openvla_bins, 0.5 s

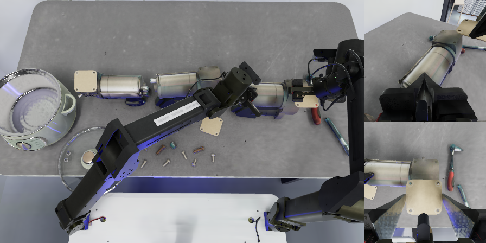R 366 -76 741, -1 7 100, 100 2 0, 70. L 225 -99 804, 68 -22 70, 56 78 -29, 0. Camera 861, 0 -35 -94

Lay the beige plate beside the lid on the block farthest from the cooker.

130 99 149 95 127 130 161 128 127 128 128 128 128 0
